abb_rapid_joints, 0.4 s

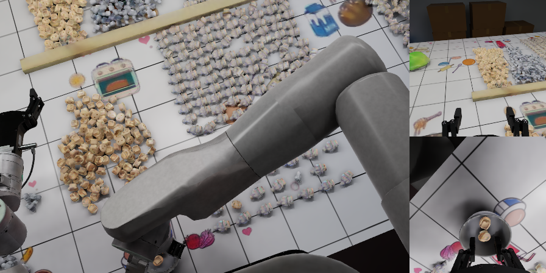R joints 77 4 -112 -101 7 50 57, 233 45 39, 0 0 -100, 68 74 0, 30. L joints 0 12 2 -102 -11 28 -5, 563 210 155, 95 -18 -27, -18 -98 1, 70. Camera 110 7 877, 34 -13 -93, -36 -93 0
T_ROB_R: MoveAbsJ [77.0,4.0,-111.8,-100.9,6.7,50.0,57.3], vmax, fine, tool0;
T_ROB_R: g_MoveTo 30.1;
T_ROB_L: MoveAbsJ [-0.4,11.7,2.3,-102.2,-11.1,27.9,-5.4], vmax, fine, tool0;
T_ROB_L: g_MoveTo 70.0;

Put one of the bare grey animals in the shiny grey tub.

T_ROB_R: MoveAbsJ [79.2,6.2,-110.9,-104.2,7.2,50.5,58.5], vmax, fine, tool0;
T_ROB_R: g_MoveTo 30.9;
